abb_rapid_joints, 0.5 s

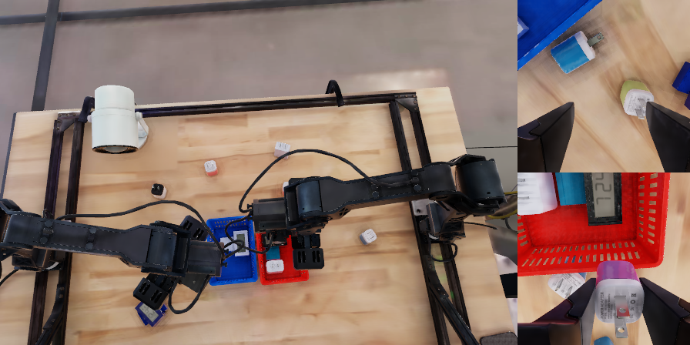R joints -1 105 82 -68 0 1, 5 -133 102, 0 -2 -100, 100 -4 1, 29. L joints -9 106 80 -68 1 26, -51 146 94, -1 6 -100, -81 58 4, 50. Camera -152 -25 942, 33 -2 -94, -8 -100 0
T_ROB_R: MoveAbsJ [-0.6,105.3,81.8,-68.3,0.0,1.4], vmax, fine, tool0;
T_ROB_R: g_MoveTo 28.7;
T_ROB_L: MoveAbsJ [-8.8,105.5,79.6,-68.0,0.8,26.5], vmax, fine, tool0;
T_ROB_L: g_MoveTo 50.2;

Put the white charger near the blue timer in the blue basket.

T_ROB_R: MoveAbsJ [5.5,111.3,90.0,-70.7,0.0,5.1], vmax, fine, tool0;
T_ROB_R: g_MoveTo 0.0;
T_ROB_L: MoveAbsJ [-11.8,99.2,70.5,-63.8,0.6,30.6], vmax, fine, tool0;
T_ROB_L: g_MoveTo 49.6;
